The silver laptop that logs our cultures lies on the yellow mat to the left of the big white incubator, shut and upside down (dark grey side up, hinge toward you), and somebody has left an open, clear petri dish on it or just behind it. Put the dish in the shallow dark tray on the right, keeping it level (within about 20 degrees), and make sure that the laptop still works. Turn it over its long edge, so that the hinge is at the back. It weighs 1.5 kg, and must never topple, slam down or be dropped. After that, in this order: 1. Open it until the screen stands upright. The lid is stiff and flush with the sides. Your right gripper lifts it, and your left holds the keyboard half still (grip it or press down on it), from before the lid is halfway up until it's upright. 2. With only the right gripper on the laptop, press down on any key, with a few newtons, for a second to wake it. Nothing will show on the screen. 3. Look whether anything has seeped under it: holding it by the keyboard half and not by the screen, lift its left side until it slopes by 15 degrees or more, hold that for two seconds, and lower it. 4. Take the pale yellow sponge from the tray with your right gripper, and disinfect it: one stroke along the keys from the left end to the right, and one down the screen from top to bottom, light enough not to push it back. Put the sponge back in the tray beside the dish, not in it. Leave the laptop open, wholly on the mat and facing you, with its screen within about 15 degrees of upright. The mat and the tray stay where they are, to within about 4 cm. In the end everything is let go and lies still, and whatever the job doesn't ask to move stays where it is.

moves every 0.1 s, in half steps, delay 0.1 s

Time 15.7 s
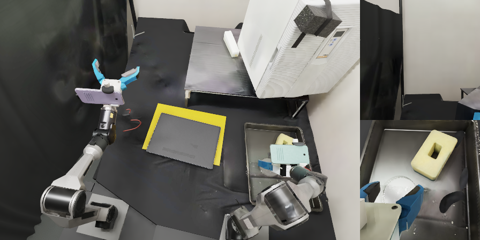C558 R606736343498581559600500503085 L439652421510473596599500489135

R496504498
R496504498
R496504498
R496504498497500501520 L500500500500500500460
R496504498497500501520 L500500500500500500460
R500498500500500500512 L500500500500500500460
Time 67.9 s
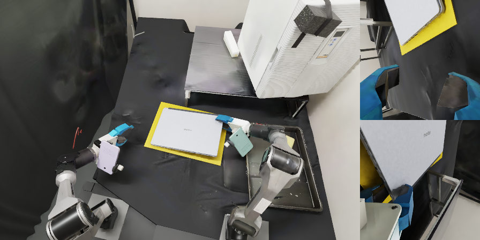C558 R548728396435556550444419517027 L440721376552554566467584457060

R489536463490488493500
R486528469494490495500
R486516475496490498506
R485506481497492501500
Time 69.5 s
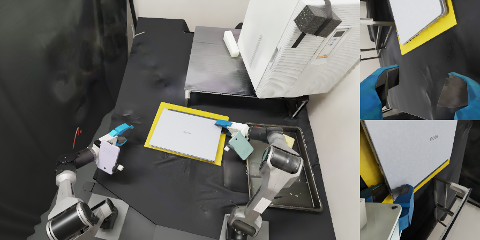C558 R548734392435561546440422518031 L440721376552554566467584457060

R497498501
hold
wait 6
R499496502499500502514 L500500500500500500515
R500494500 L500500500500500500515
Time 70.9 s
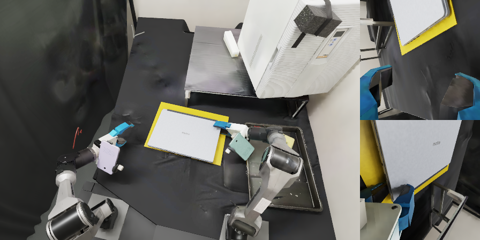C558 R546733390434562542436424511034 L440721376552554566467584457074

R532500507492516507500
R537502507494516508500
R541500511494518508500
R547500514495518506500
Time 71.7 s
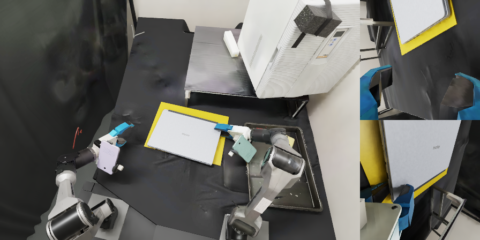C558 R547733386431561539438423510033 L440721376552554566467584457074

R578492523496524503500
R586486524497526501500
R576478504487530498500
R565468485478534494500
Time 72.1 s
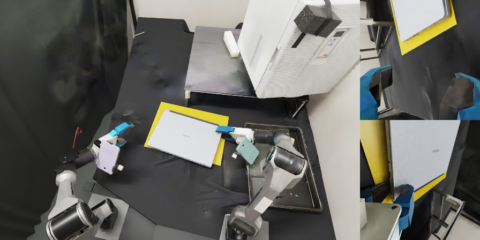C558 R549734382428560535438422509033 L440721376552554566467584457074

R561468494480536495500
R549460486481536493500 L523502507500512500500
R530450479484534497500 L545504513499524502500
R531464486483536498500 L542502514499524502500
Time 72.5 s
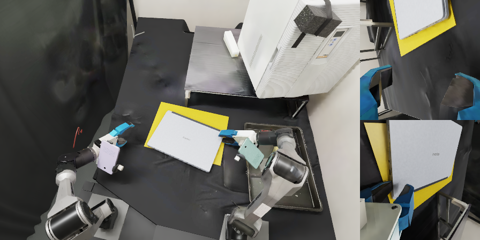C558 R551730374433568530435427519033 L442722376554554564467584457074

R524478474485532499500 L548498517502528501500
R517484466488530501500 L553500515504532502500
R515484474493528501500 L547500512504528502500
R514486480496528505500 L546500507504526502500
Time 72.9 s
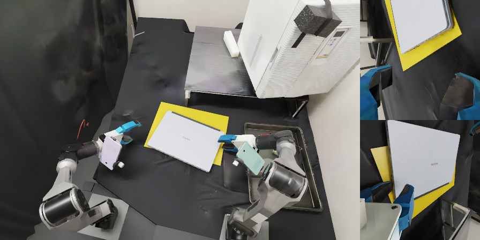C558 R549728364436572527433431526033 L449724379563555555461584462074

R515488487500528504500 L543502503504524502500
R516488490502528505500 L539504502504522502500
R521488499502528505500 L533504501504520502500
R527486513502528505500 L526500502504516502500
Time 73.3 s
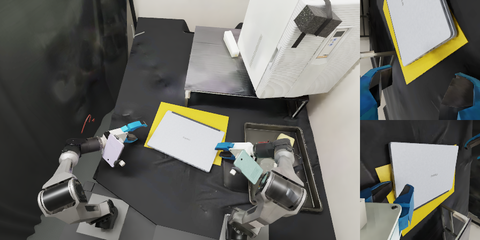C558 R545728354435572525433431527033 L455725380569554548456584467074

R528484520502530505500 L522498500502512501500
R527484522502530505500 L521498499502510501500
R525484521502528505500 L520500496502510501500
R526484524502528505500 L518500495502510501500
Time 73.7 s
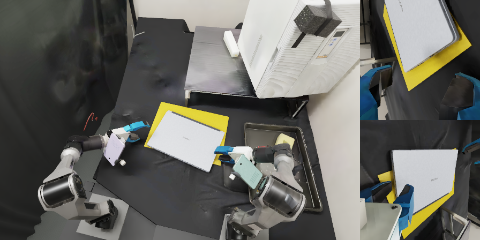C558 R544728350435572526434430527033 L458726380571554544455584470074

R525484526502528505500 L517500497502512501500
R523484525502530505500 L517500497502512501500
R526484528502530505500 L514498498502510501500
R530484535502530505500 L511498496504506502500
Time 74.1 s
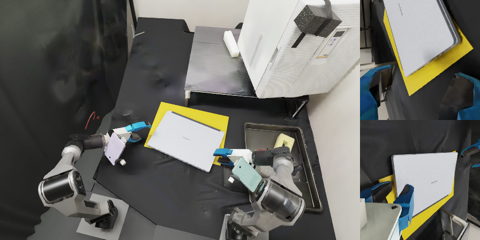C558 R543728348435572526434430527033 L460727380573554541454584472074

R533484541502528505500 L508496497
R532484543502528505500 L508496497
R532482543502528505500 L506496496
R529486536503524504500 L506496496
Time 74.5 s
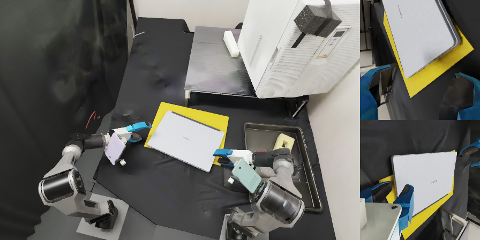C558 R543727348435571528435429529033 L461727380574554540453584473074

R526492528502518501500 L503496499
R519498520501512498500 L503496499
R515502514502508496500
R513504509502504496500
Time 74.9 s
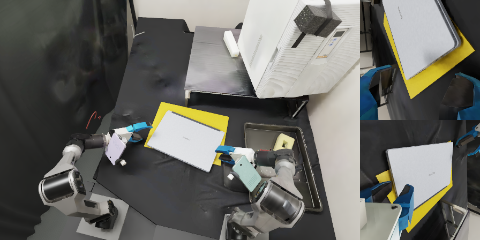C558 R545725351436569533440428534033 L462727379574554540453584474074

R511504505
R507504504
R504504502
hold
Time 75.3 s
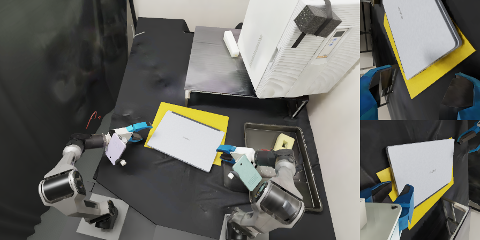C558 R546726352437569535440428535033 L462726379574554540453584474074

hold
hold
hold
R492498489491510487500
R484498479483520476500
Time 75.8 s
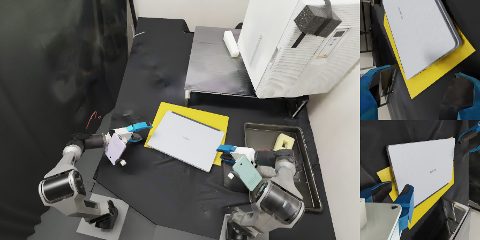C558 R547726353438570535439429534033 L462726379574554540453584474074

R477498466479530474500
R473502455480536477500
R476504455486542482500
R478502458491546487500
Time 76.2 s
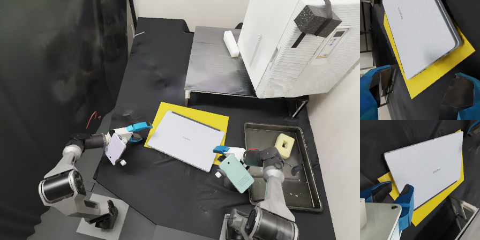C558 R542724349454581537436441549033 L462726379574554540453584474074

R481500462499548497500
R484498465505550503500
R484498470511546510500
R483498471513542515500
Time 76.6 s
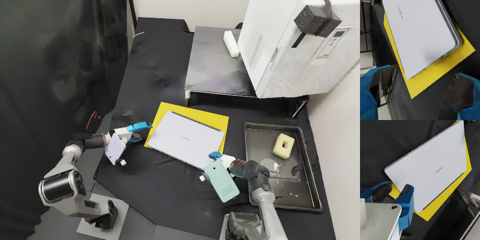C558 R537724341466582546448443564033 L462726379574554540453584474074

R477504475509528513500
R469508476505514507500
R466510479503506504500
R467510481
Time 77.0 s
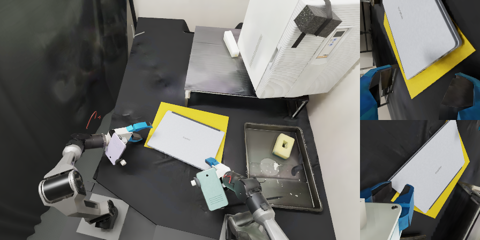C558 R532725336468579552460439568033 L462726379574554540453584474074

R468510484
R468508484
R470514489
R470520492
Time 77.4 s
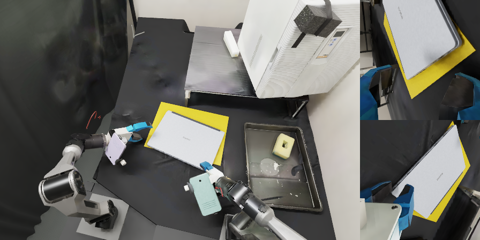C558 R526726332468578553461438568033 L462726379574554540453584474074

R487536503
R500546513
R506536523
R511520528
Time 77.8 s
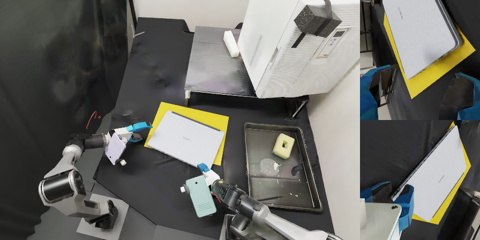C558 R525731332469577555463437568033 L462726379574554540453584474074

R512506530
R514506527
R517504529503496499500
R522506533504496495500
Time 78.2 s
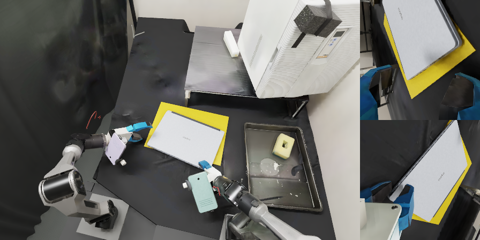C558 R526732336468577555465436569033 L462726379574554540453584474074

R525506535505496494500
R528506534504498493500
R528506534503498495500
R528506534503498495500
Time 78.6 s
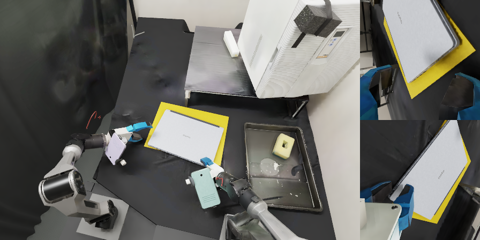C558 R529732340467577555464436568033 L462726379574554540453584474074

R525506530503498495500
R522506524503498495500
R518506518503500495500
R515504514503500495500
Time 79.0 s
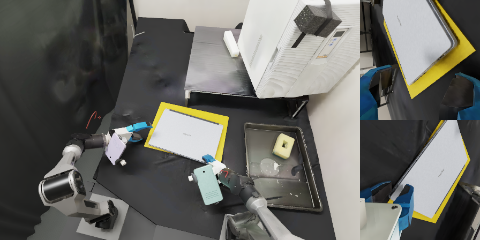C558 R530732343466577555463436567032 L462726379574554540453584474074

R509502495
R505498480503500495500
R525488472
R545476467500502496500
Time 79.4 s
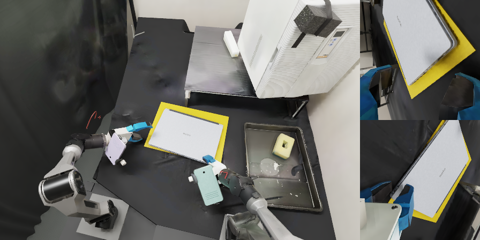C558 R531732342468577555463436567032 L462726379574554540453584474074

R549478477494490490500
R542482487491480487500
R532484507492466485500
R525492517491458487500
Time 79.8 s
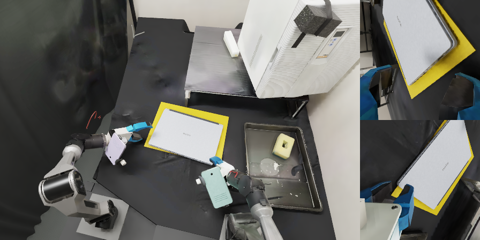C558 R539727340469579552457439567032 L462726379574554540453584474074

R523500520492452494500
R521502521496452500500
R511500514498464504500
R506500510503470508500
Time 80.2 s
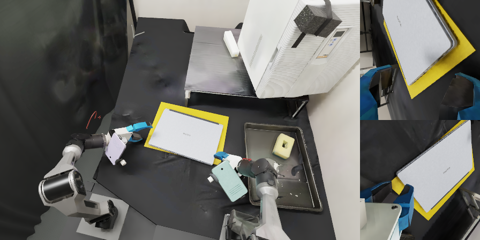C558 R545727344462582542440443557032 L462726379574554540453584474074

R505500507503474513500
R505500509505474513500
R503498508505480513500
R501498507506484514500
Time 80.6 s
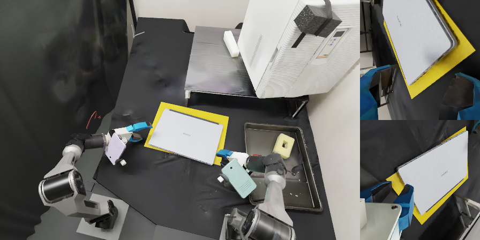C558 R547727346452579538437439547032 L462726379574554540453584474074

R502498505507484517500
R501496507508484520500
R499496506509486518500
R495496502505490513500
